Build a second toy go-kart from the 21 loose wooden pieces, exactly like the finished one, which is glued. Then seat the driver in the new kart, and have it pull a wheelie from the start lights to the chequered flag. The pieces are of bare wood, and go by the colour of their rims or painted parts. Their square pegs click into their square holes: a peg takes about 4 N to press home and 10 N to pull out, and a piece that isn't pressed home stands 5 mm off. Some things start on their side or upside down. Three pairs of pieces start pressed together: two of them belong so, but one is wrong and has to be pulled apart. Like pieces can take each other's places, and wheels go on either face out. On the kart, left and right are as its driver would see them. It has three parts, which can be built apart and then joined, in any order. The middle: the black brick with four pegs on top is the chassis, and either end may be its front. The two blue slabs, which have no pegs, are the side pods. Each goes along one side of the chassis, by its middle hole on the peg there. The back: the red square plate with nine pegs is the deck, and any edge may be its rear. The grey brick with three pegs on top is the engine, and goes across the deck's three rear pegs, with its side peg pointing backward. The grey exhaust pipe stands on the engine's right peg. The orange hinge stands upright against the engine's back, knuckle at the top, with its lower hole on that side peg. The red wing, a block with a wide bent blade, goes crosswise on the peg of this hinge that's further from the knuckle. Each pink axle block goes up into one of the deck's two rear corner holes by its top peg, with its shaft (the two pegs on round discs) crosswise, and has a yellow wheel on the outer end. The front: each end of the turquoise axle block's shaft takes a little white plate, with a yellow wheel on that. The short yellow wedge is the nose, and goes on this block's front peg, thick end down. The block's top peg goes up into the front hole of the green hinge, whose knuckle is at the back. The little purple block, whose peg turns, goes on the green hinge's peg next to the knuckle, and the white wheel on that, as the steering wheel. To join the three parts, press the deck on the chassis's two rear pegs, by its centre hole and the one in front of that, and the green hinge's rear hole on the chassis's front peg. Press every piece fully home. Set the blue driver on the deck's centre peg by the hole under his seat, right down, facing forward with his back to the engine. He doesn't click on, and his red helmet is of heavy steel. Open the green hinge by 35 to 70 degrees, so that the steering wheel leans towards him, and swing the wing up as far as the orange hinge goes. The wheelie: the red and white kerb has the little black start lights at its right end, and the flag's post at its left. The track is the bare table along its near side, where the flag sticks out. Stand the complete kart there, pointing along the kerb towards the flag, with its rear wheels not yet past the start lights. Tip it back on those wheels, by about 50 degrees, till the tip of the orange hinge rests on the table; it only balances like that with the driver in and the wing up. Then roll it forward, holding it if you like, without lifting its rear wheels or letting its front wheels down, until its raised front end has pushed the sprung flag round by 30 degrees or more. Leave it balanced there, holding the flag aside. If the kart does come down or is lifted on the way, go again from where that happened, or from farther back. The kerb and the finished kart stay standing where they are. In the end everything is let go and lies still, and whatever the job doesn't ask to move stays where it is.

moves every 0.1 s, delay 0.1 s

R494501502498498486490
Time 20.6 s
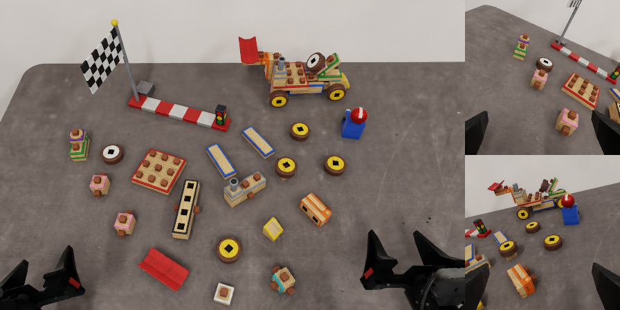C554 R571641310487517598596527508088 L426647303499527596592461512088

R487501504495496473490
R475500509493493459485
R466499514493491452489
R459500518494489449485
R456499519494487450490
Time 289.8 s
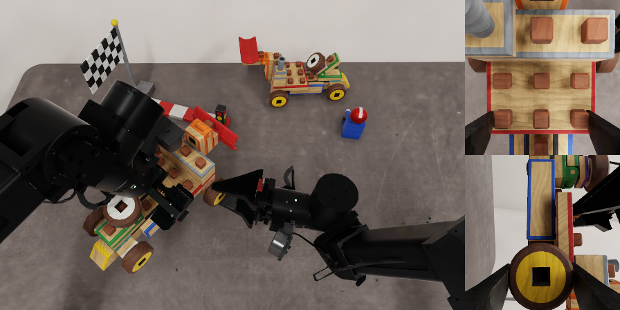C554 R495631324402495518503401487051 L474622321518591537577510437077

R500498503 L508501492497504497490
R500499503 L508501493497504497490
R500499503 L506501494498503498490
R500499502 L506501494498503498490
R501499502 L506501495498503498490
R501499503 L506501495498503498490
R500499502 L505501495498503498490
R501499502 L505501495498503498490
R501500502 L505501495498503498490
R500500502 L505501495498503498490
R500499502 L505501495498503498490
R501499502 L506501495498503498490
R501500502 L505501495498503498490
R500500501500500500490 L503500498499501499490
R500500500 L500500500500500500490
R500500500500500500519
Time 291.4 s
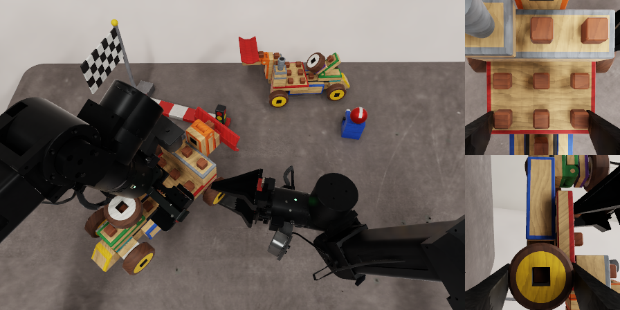C554 R495630324402495518503401486051 L475622320519591536576509436077

R500500500500500500519
R500501498500499500513 L498500502
R499499498 L498501502
R500498498 L498501502
R500498498 L498501502
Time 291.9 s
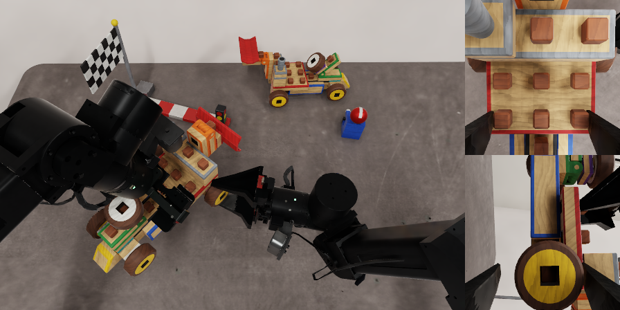C554 R495631325402495519502401487068 L475621320521591535576508435077

R500498498 L498501502
R500499498 L498501502
R499499498 L498500502
R507499497 L498500502
R515500495 L498500502
R525501493496501499500 L497500503
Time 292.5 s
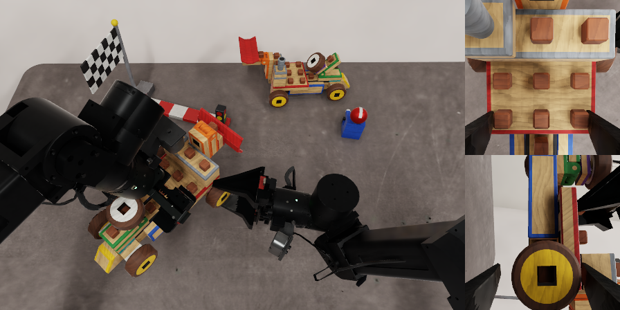C554 R496630324402495518503401486068 L477622319522591534575506434077

R532502494491503498500 L492500504502497503490
R536508502472508494500 L490498507503496503490
R537515508454513491500 L492497510504496502490
R538520517445521492500 L495497507504497501490
R539524522442525494500 L498497504503498500490
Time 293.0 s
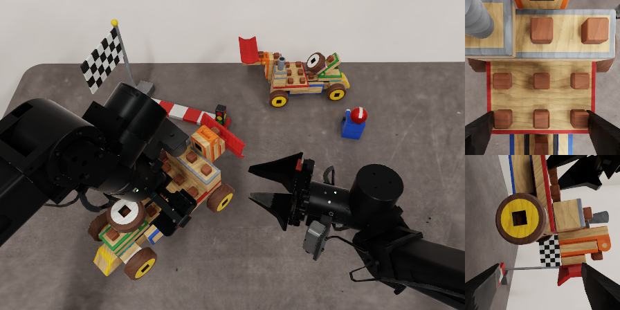C554 R510627327405504531498400509069 L476623319521592532574507433077

R540525526444529498494 L500498502
R540523526447532500494
R539521527452537503493 L501506509498510503490
R539519528455540505500 L503512517496520505490
R539519529460544507495 L504521526495528505490
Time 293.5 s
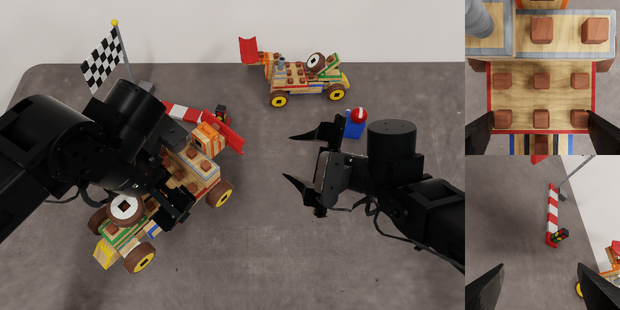C554 R530632345434548558524440577061 L476623322521592532571508430077

R539518529464546508500 L505525529495532504490
R538517530469549509500 L507528529495532503490
R539517531473551509500 L508529528495532502490
R538517530479553510500 L508531524494531500490
R538518529483555509500 L508533522494530499490
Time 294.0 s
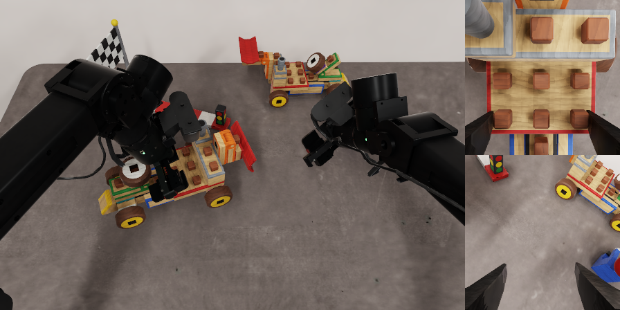C554 R548636363479573565584479551058 L477636339525596516533507406077

R537518529489556509500 L507536517494528498490
R536519528493556507500 L507538512494527497490
R534521526499556506500 L506535502494520496490
R533523524503557504500 L505532495494514496490
R531526520508556502500 L505523492495507496490
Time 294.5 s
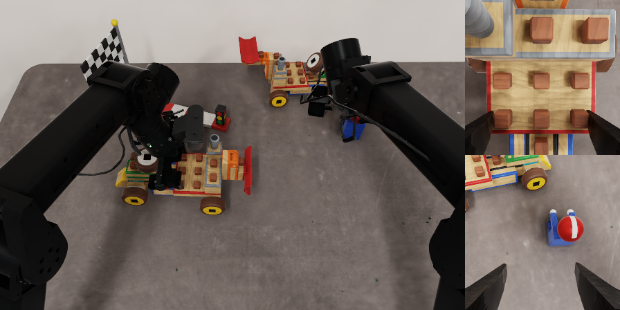C554 R564641382528577557593491465058 L478654349527596502497503400077

R530530516511556500500 L506518492495504496490
R521530506507537499500 L505510491495502496490
R514529496501518499500 L505504491495501496490
R507516496499506500500 L504502490494501496490
R505510497498502500500 L504501490495501496490
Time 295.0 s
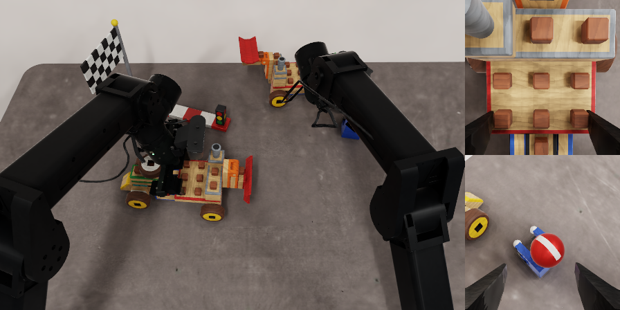C554 R573650389558570542557502418058 L478660349528596501494503400077

R504511495496500500500 L504501490495501497490
R503510495495500500500 L503500490495502497490
R503508496496500500500 L503499491495501497490
R502508495496500500500 L502500495497501498490
R502509496496500500500
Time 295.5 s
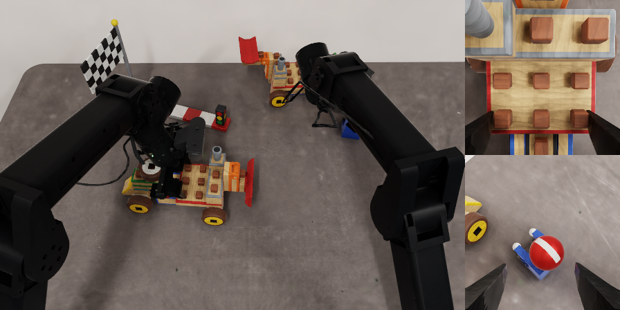C554 R573651389559570542556503417058 L479660347530595498493500400077

R500506498497499500500
R500504499
hold
hold
hold
